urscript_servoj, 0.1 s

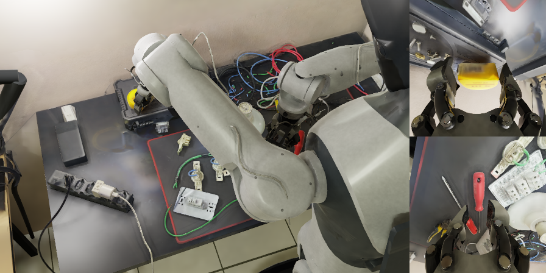R joints -1 -77 -9 -100 -17 -35 70, 273 62 84, -12 17 -98, 81 59 0, 32. L joints -31 -66 73 -68 91 -30 26, 549 380 92, 21 15 -97, -60 80 0, 74. Camera -300 470 1119, 54 -18 -82, -32 -95 0
servoj([-0.0194, -1.3400, -0.1538, -1.7521, -0.2960, -0.6194, 1.2239]) # right
rq_move(187) # right
servoj([-0.5419, -1.1519, 1.2783, -1.1807, 1.5834, -0.5180, 0.4464]) # left
rq_move(99) # left

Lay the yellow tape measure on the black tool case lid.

rq_move(186) # right
servoj([-0.5162, -1.1682, 1.2810, -1.1365, 1.5996, -0.5031, 0.4789]) # left
rq_move(186) # left
